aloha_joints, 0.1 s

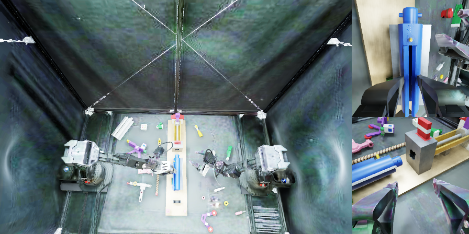R joints -2 6 65 32 -56 -10, 96 -112 90, 44 82 -36, 89 -47 1, 50. L joints 3 6 38 -51 1 -37, 12 12 76, 0 -70 -71, 1 -71 70, 21. Camera -208 17 1216, 45 -1 -89, 2 -100 2
[0.050, 0.107, 0.659, -0.891, 0.015, -0.654, 0.35, -0.031, 0.109, 1.139, 0.552, -0.973, -0.168, 0.83]

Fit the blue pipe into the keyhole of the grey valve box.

[0.056, 0.104, 0.656, -0.904, 0.013, -0.636, 0.00, -0.028, 0.114, 1.140, 0.555, -0.977, -0.168, 0.84]
